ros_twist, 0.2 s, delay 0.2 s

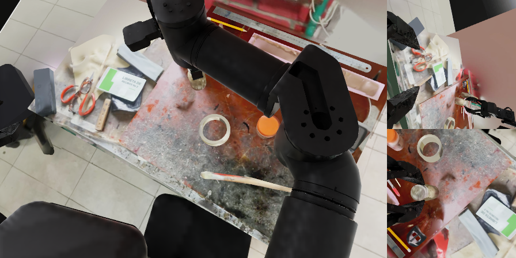R 518 31 93, 0 0 -100, 87 50 -1, 40. L 272 433 172, 76 -32 -57, -41 -91 -3, 88. Camera 192 -149 704, 24 21 -95, 27 -95 -14

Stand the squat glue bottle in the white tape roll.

right_twist: {linear: {x: -0.124, y: -0.072, z: 0.033}, angular: {x: 0.01, y: 0.01, z: -0.10}}
right_gripper: {position: 0.000}
left_twist: {linear: {x: 0.069, y: -0.253, z: -0.041}, angular: {x: -0.21, y: -0.09, z: -0.84}}
left_gripper: {position: 0.082}
